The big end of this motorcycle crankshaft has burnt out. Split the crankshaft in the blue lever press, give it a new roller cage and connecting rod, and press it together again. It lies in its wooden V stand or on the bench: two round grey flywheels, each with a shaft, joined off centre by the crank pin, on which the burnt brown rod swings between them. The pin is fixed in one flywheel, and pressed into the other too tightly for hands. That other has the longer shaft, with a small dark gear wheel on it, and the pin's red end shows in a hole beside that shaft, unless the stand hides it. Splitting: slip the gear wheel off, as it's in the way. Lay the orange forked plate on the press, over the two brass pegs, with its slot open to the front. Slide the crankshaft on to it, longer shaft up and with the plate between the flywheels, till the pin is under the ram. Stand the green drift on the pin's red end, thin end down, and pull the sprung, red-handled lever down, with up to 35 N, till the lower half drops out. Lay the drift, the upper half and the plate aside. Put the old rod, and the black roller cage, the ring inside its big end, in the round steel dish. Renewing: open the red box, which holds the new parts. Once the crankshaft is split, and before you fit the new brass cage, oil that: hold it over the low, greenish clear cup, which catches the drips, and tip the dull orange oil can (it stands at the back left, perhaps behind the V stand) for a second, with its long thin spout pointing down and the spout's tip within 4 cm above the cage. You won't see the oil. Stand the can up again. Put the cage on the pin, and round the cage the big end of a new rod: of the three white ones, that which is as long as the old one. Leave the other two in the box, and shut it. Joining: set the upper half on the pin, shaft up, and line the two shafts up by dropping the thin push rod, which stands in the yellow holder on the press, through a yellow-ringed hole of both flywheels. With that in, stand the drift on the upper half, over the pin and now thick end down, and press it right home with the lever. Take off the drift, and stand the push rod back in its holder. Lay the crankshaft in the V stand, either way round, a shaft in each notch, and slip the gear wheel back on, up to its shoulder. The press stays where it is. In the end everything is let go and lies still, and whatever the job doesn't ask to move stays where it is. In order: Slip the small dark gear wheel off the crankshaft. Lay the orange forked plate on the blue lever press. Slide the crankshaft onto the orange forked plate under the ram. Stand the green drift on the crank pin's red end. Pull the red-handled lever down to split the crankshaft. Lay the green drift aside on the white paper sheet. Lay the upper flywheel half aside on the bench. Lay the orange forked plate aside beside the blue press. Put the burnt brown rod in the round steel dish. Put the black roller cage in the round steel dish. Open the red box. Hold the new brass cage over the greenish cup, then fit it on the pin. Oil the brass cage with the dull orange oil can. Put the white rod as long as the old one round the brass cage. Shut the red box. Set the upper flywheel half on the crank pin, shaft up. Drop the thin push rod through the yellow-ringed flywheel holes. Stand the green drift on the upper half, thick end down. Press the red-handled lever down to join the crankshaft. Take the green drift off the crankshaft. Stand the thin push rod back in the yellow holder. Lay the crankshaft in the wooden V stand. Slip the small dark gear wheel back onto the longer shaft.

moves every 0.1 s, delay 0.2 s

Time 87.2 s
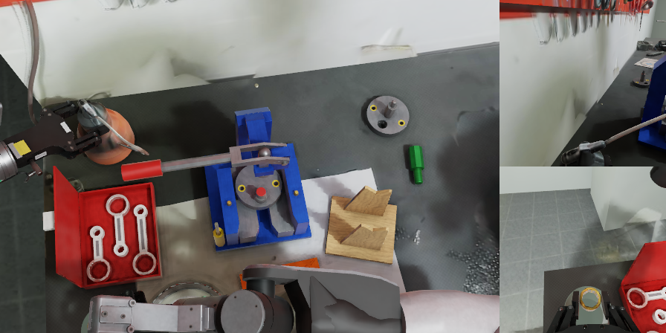C568 R451708268416554501501500600028e586687264 L444706350575530559562500422047e407647241

L502500500500500500487
hold
hold
hold
hold
